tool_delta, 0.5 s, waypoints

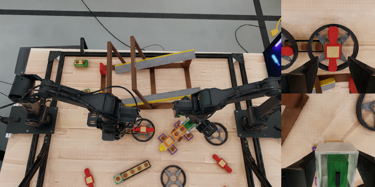R 225 946 278, 0 100 0, 63 0 -78, 52. L -110 942 261, 0 100 0, -100 0 4, 45. Camera 1029, 1 92 40, 100 -1 0

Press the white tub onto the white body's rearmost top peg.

R500500504500500500481 L500500500500500500501
